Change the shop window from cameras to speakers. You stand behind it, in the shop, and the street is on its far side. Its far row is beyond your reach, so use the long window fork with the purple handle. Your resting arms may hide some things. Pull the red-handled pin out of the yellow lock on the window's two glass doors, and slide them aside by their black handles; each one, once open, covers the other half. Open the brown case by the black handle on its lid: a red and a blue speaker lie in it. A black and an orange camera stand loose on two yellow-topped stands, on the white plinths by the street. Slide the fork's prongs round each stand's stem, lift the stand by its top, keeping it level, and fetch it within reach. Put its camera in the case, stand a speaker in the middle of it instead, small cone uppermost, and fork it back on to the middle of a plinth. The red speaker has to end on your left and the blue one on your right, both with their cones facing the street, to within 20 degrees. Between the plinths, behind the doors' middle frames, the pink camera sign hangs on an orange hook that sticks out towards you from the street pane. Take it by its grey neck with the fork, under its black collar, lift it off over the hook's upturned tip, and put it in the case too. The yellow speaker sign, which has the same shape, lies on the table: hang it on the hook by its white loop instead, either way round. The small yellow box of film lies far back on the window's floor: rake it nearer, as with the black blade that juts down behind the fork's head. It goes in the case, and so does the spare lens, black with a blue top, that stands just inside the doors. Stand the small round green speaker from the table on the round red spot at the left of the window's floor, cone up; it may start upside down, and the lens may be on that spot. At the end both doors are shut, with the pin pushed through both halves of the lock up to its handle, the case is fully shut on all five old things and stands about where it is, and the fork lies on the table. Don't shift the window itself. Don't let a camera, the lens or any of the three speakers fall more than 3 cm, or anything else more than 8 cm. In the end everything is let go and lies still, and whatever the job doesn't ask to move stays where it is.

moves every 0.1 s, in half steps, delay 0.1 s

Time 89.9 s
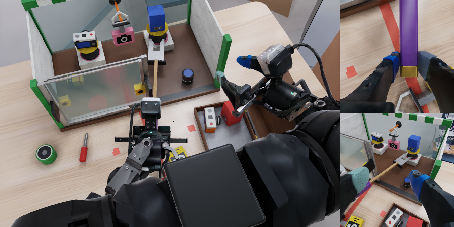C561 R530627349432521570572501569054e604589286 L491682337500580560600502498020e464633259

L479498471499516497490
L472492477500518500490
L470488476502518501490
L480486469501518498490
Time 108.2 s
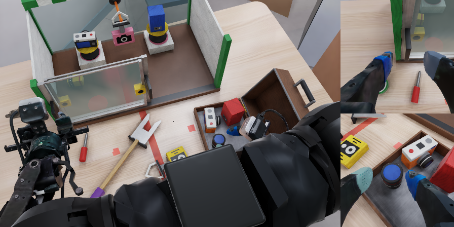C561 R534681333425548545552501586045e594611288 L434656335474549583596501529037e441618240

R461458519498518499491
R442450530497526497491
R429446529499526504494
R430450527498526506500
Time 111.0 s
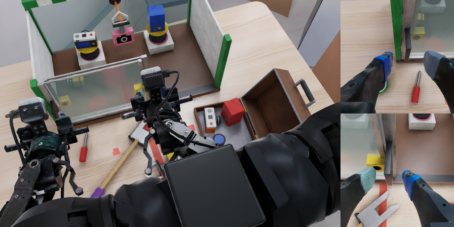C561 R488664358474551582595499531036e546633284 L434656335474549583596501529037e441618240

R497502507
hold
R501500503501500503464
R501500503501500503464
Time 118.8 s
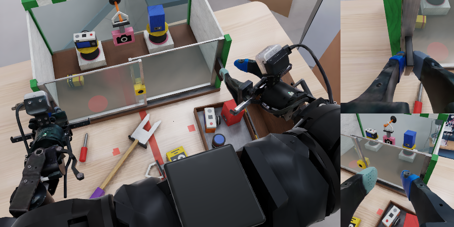C561 R531630351435524572575501567033e593609268 L432663343475549584596500529008e444623247

R492484488503492503500
R495488490504494501500
R496494494
R495498496
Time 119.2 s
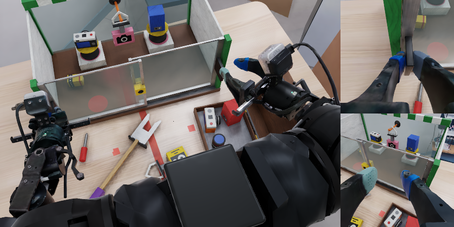C561 R531627350433521571573501569033e593608267 L432663343475549584596500529008e444623247

R495498496
R497498497
R497498497
R497498497
R497498497
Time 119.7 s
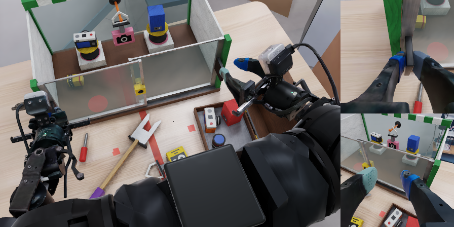C561 R530627349432521570572501569033e594608267 L432663343475549584596500529008e444623247

hold
hold
L527500508
L555500518
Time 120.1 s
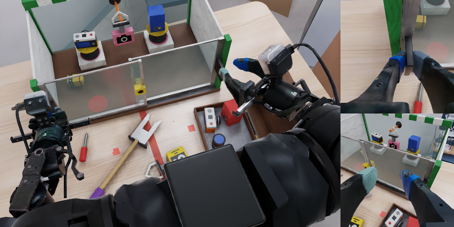C561 R530627349432521570572501570033e594608267 L432663343474549583595500530008e444623248

L579504523
L585504525
L575502522
L573502521
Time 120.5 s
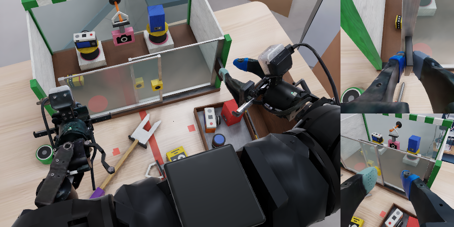C561 R530627349432521570572501570033e594608267 L444663347473548583595501531008e449627251

L575502522e551528523
L573504521e558528522
L571504522
L565502520
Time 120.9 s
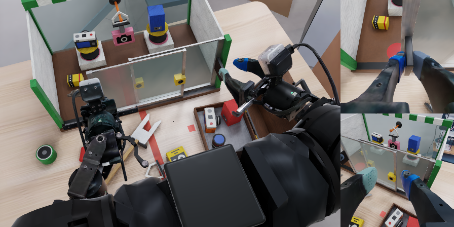C561 R530627349432521570572501570033e594608267 L459663352474548584595500530008e458631256

L563504519
L538504512e548512509
L531504509e550512504
L529504509
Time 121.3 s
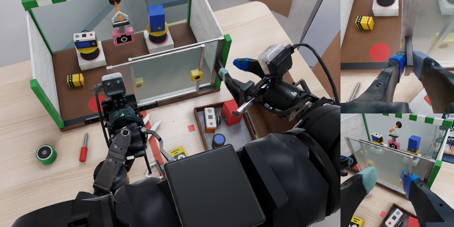C561 R530627349432521570572501570033e594608267 L469663355474548584595500530008e466634260

L531506507
L526506505
L521506506
L518506504e526502505
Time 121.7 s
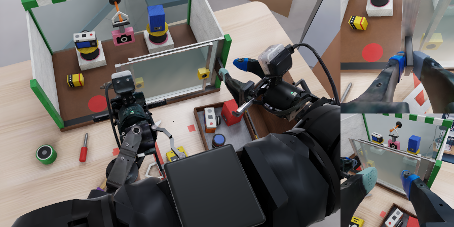C561 R530627349432521570572501570033e594608267 L474663356474548584595500530008e471635261

L516504504e526502503
L515504506
L515504506
L514504503
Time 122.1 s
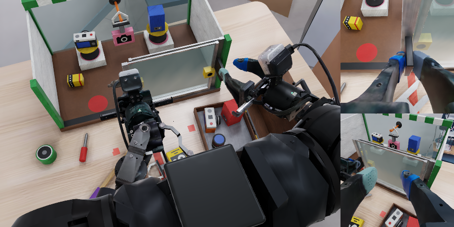C561 R530627349432521570572501570033e594608267 L477663357474548584595500530008e474635262

L506506500
L504506501
L502506501
L502504501
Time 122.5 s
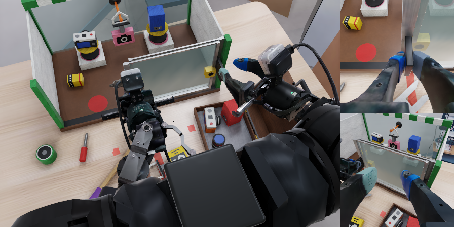C561 R530627349432521570572501570033e594608267 L478663357473548584595500530008e475635262

L502506501
L502506501
L502504501
L502506501
L502506501
L502506501
L503506499
L503506499
L502506501
L502506501498500499526
L502506501498500499526
L504502501498502499519
L504498501
L500498500
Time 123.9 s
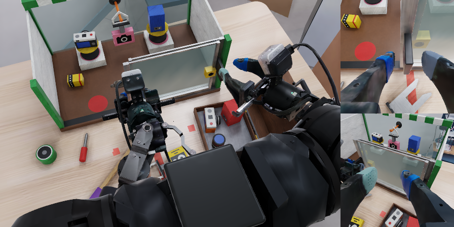C561 R530627349432521570572501570033e594608267 L478664357474549583595501530033e475635262

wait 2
L504480482
L509462465
L508460462
L504472465e509502465
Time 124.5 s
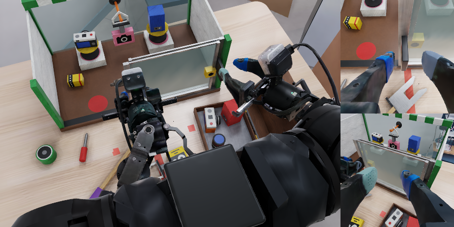C561 R530627349432521570572501570033e594608267 L480658354475549583596500529033e474635260

L492482469498508499500e501500462
L480492467495512496500
L460498459496518499505
L451510448494524498505
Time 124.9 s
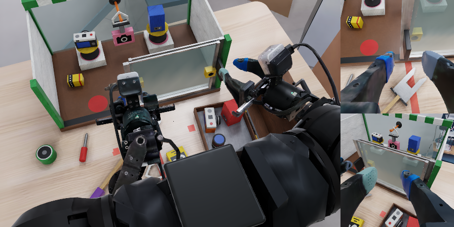C561 R530627349432521570572501570033e594608267 L479655348482551584598499521034e472635253

L463510463496512500500
L472512462499512502500
L477518449501520498500
L463532433497520503500
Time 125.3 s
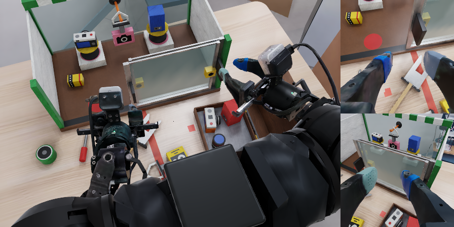C561 R530627349432521570572501570033e594608267 L473657340494552585600498508038e463631243

L464530435499520504500
L471530434499522502500
L470532433497520503500
L470534431497520503500
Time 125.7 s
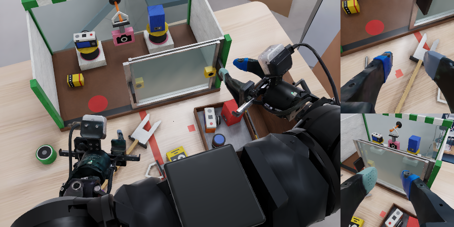C561 R530627349432521570572501570033e594608267 L467662327507552585600499492038e454623231

L470534431497520501500
L469536429495520502500
L468536431497520503500e481462476
L470536431497520501500e485468482
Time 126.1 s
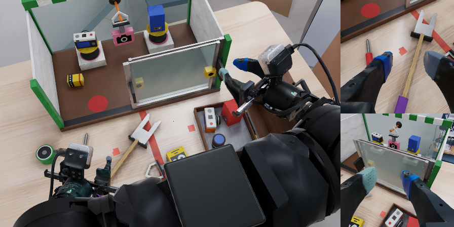C561 R530627349432521570572501570033e594608267 L462668315520552583597499477038e448614225

L470538431497518503500
L468538431497520503500
L472536432495520502500
L473536436495518502500
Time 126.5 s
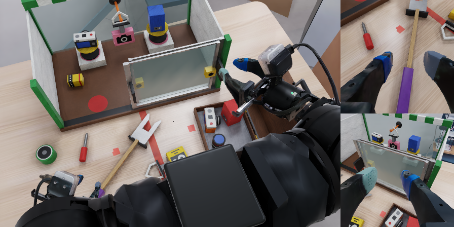C561 R530627349432521570572501570033e594608267 L456674303532552580593500463038e444609223

L483524455497512501500
L488524463495510502500
L492520469497510501500
L489522472497510501500
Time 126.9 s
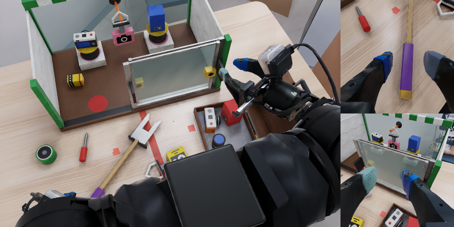C561 R530627349432521570572501570033e594608267 L453679294538553576589500455038e443608223

L491516479499508502500
L491512484
L496512488500504500500
L500514489498506499500
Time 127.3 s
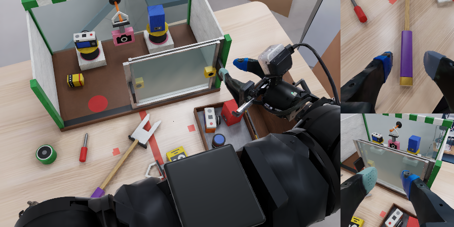C561 R530627349432521570572501570033e594608267 L451682290541554574587501451038e442608225

L499516491e493504514
L499516491500504500500
L498514493
L494506498
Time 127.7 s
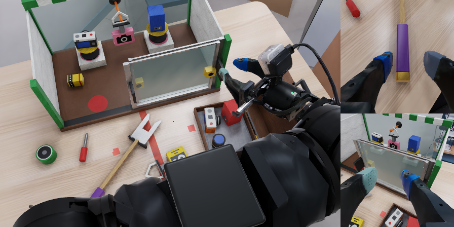C561 R530627349432521570572501570033e594608267 L451684289544554572586499449038e441609226

hold
hold
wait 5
L505514508
L507526515
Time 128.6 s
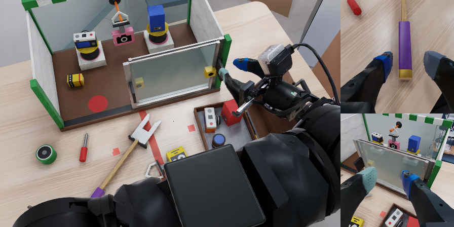C561 R530627349432521570572501570033e594608267 L451685289543554572585500448038e442610227

L510526519500502500500
L505520515
L505516510
L505514508
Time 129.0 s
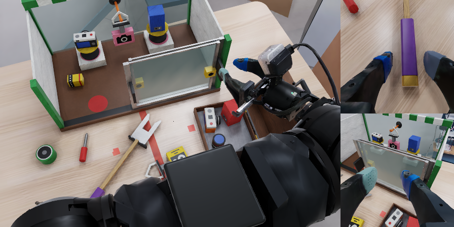C561 R530627349432521570572501570033e594608267 L452690292543555572585502447038e443615230

L506512507
L505512508
L506514507
L504510506
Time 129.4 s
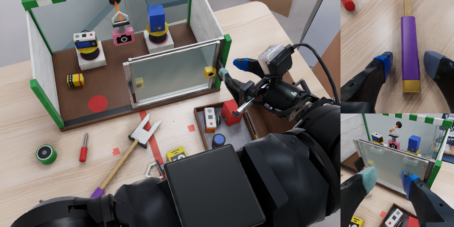C561 R530627349432521570572501570033e594608267 L453693293543555572585502447038e444617232

L503506503e494500511
Le493498508
L502500501498500499470
L493498502500498500470
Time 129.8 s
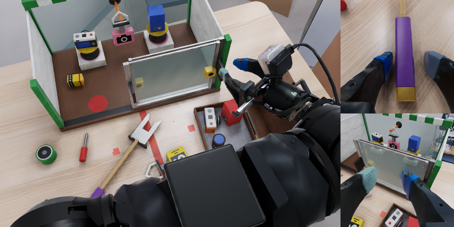C561 R530627349432521570572501570033e594608267 L455694293545554571585500447031e445618234

L496500500500500500483
L499498502500500500489
L499498502501500498489
L500500500500500500489
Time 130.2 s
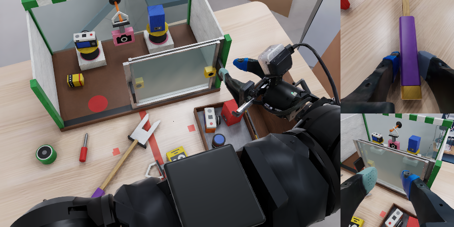C561 R530627349432521570572501570033e594608267 L454694293544554571585500447020e444618234

hold
hold
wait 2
L501480498
L501458498
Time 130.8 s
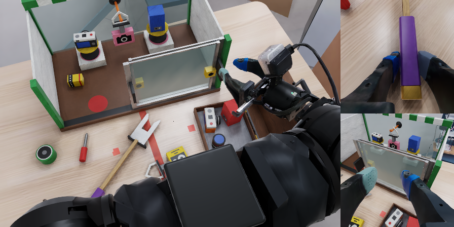C561 R530627349432521570572501570033e594608267 L454694293544555571585500447020e444617233

L497454486501494498490
L493460478503490499490
L486474463502482501490
L479478458502474501490
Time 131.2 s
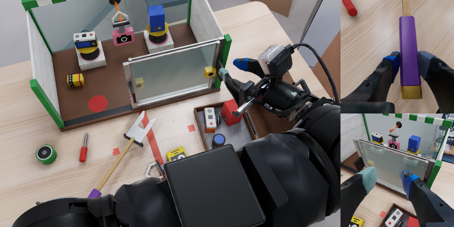C561 R530627349432521570572501570033e594608267 L453686290541555573588500452020e441610227

L483484472500474500490
L487488489501476498490
L488488508503474499490
L492488516502472501490
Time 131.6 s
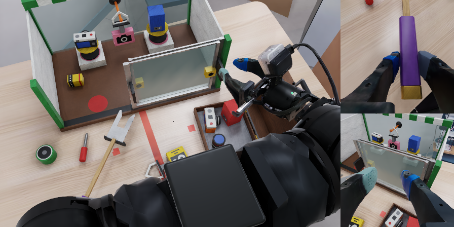C561 R530627349432521570572501570033e594608267 L449684285527555579595500468020e442606222

L508486541502470501490
L522486562503468499490
L520484555505478498490
L520484555505482498490
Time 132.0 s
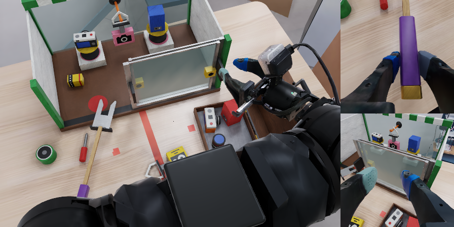C561 R530627349432521570572501570033e594608267 L451683292510556582599500488020e446608220

L519486565502476501490
L529482577504474500490
L520484550507486498490
L522488549505486498490
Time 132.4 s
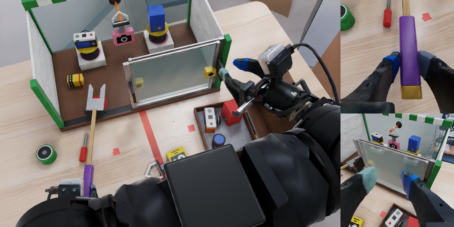C561 R530627349432521570572501570033e594608267 L455681304497555583600500504020e452614221

L523492558502480501490
L533482572506480500490
L522486549504488500490
L515492540503488499490
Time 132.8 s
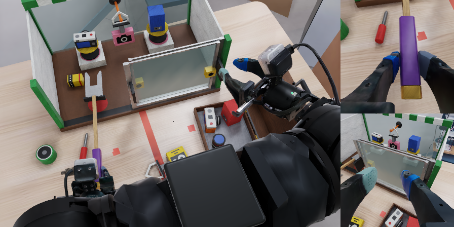C561 R530627349432521570572501570033e594608267 L459680314486555582599500516020e458622226

L515496540502488501490
L517494540504490501490
L513496533502492501490
L508498520
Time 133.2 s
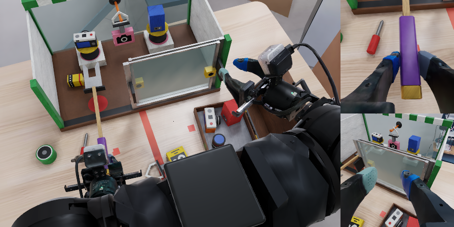C561 R530627349432521570572501570033e594608267 L462679320480555581597500524020e462626230

L504498517502496501490
L503500516
L506500519502496501490
L506500519e526512512
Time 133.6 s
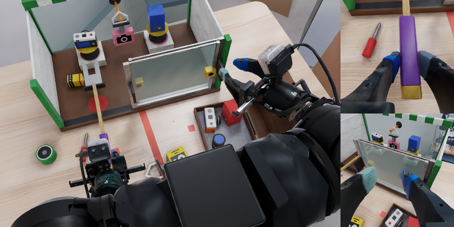C561 R530627349432521570572501570033e594608267 L463679323478555581596500527020e464628233

L506500517502496501490e528512511
L503500516500494500490
L498500510
L496496509
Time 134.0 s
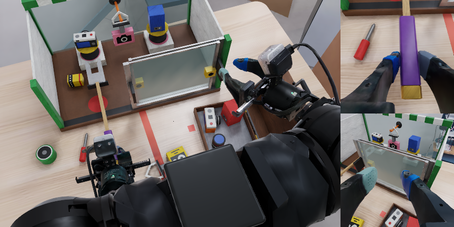C561 R530627349432521570572501570033e594608267 L465680326477556580596500528020e468630235

L496498505
L499496504
L499496504
L499496504
L499496504
L499496504
hold
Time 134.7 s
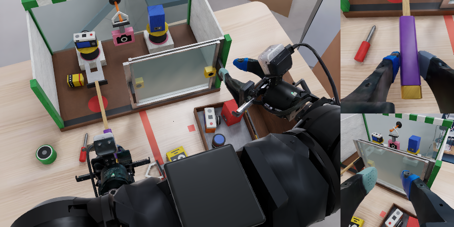C561 R530627349432521570572501570033e594608267 L465680326476555580596500528020e468631236

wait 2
L499504521500498500490
L495510543
L487508553
L482506549
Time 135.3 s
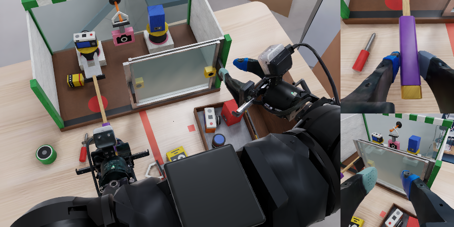C561 R530627349432521570572501570033e594608267 L463680332474554580595501530020e469632240

L491504529
L491504524
L490508526
L487504529
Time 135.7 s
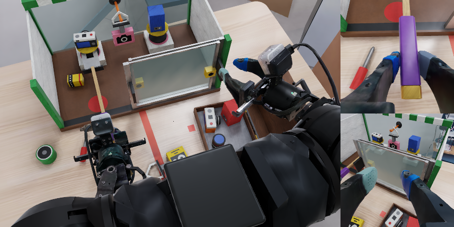C561 R530627349432521570572501570033e594608267 L461681339474554580595501530020e468634246

L490502520
L493504514
L493504512
L493504512
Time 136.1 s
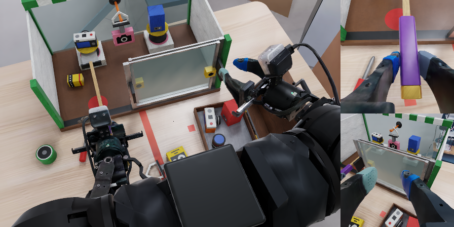C561 R530627349432521570572501570033e594608267 L459681343474554580595502530020e468634251

L493504512
L493504512
L493504512
L495504507
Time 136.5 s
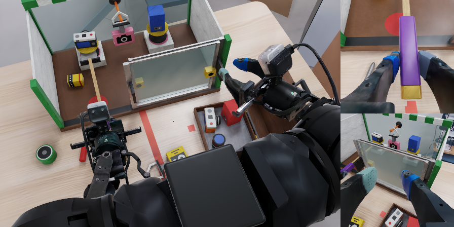C561 R530627349432521570572501570033e594608267 L458681346474554580595502530020e467634253

L497504501
L498504499
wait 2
L501504498
hold
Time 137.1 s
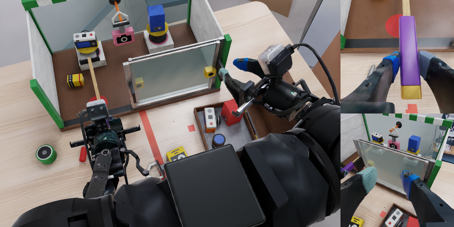C561 R530627349432521570572501570033e594608267 L458681347474554580595501530020e467634254

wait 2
L500488500
L500476500
L500462500
L498460495502502501490
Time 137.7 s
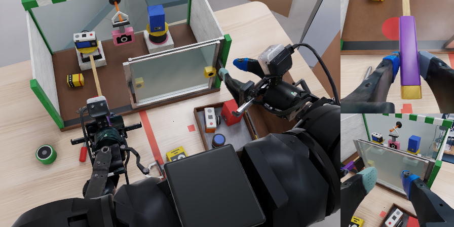C561 R530627349432521570572501570033e594608267 L459678348476555580596499529020e467634254

L495464485503506503490
L493470478503506503490
L487480455502512501490
L485486437503518499490
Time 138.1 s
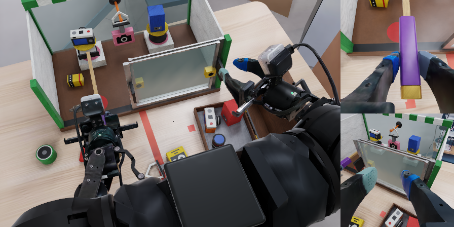C561 R530627349432521570572501570033e594608267 L458672344479555581597499526020e463633249

L483492449503512503490
L485496449503512503490
L488496442504518500490
L479500430501518503490
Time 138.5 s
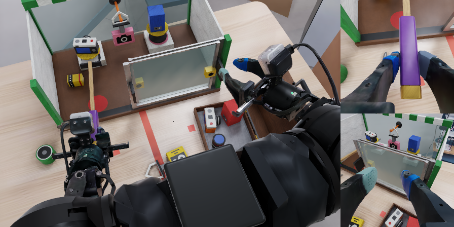C561 R530627349432521570572501570033e594608267 L455671333488554583599499515020e458628238

L478504428499518502490
L484504430502520501490
L483506432501518503490
L482510429499518502490
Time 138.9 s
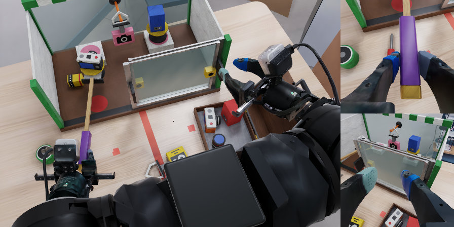C561 R530627349432521570572501570033e594608267 L451672319499554584600500502020e451619227

L481510427498518499490
L479510426497518501490
L481510427499520502490
L483512425499520502490
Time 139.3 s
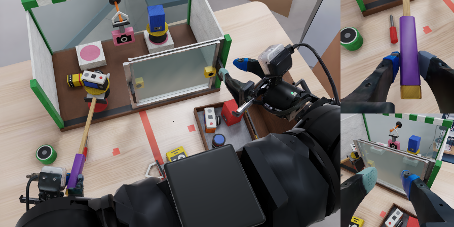C561 R530627349432521570572501570033e594608267 L448674305510554584599500488020e446610222

L482514427497520501490
L489514426498524499490
L494512425500530500490
L498512442498522499490
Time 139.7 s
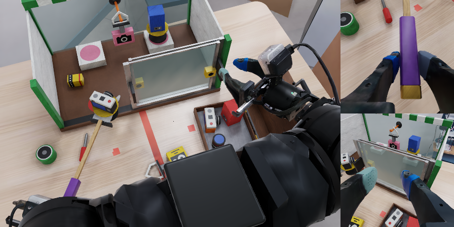C561 R530627349432521570572501570033e594608267 L445676291524553581596501472020e443604220

L510512461496520499490
L526508471498524499490
L536510496500528500490
L541508522503526499490
